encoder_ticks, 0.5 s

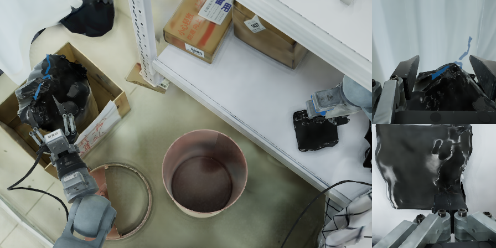R joints -18 30 -31 83 -17 -10 -71, 471 -388 232, 8 1 -100, 98 17 8, 0. L joints 81 -71 -13 -103 -11 -10 -45, 492 320 366, 91 42 1, 42 -91 -1, 60. Camera 103 -4 1455, 29 -1 -96, -5 -100 0
1843,2394,1691,2988,1855,1934,1245,0,2964,1244,1901,876,1924,1929,1536,60

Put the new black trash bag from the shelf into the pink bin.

1817,2403,1676,3105,1843,1818,1240,0,3006,1247,1908,812,1940,1946,1518,61
